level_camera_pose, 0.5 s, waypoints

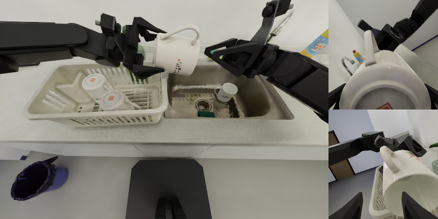R 116 147 240, -99 -13 1, -4 34 94, 46. L -7 164 273, 98 -6 -16, -11 52 -85, 90. Base. Camera 413, 0 86 51, 100 0 0
R529537310401487501496534594046 L498541318598494484489552415090 B500500500

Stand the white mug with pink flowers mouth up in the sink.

R529537310401487501496534594047 L498539319598492484490553416049
